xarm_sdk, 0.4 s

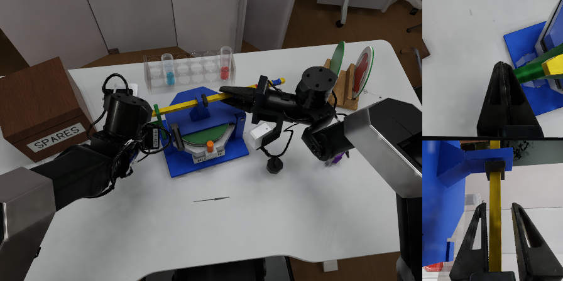R 447 -50 176, 41 91 -5, 8 2 100, 23. L 419 141 132, 69 -9 -71, -14 -99 -1, 0. Camera 72 32 721, 45 -6 -89, -13 -99 0
right.set_servo_cartesian([446.6, -49.6, 175.9, 93.1, -3.5, 155.7])
right.set_gripper_position(209)
left.set_servo_cartesian([418.7, 141.1, 131.7, -179.4, -44.5, -8.5])
left.set_gripper_position(0)

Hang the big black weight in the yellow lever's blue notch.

right.set_servo_cartesian([429.2, -87.0, 178.1, 93.1, -5.7, 154.1])
right.set_gripper_position(307)
